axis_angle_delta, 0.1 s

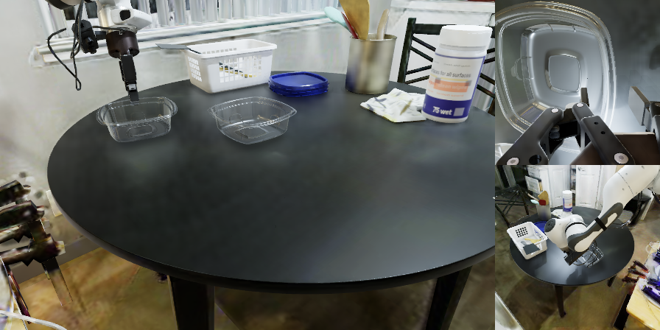R 508 267 57, -17 -43 -89, 32 83 -46, 46. Camera 158 -551 314, 59 66 -48, 74 -68 -3

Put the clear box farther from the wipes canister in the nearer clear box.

position: 0.1 0.0 -0.2; rotation: -0.22 0.82 -0.53 0.1; gripper: 4.2
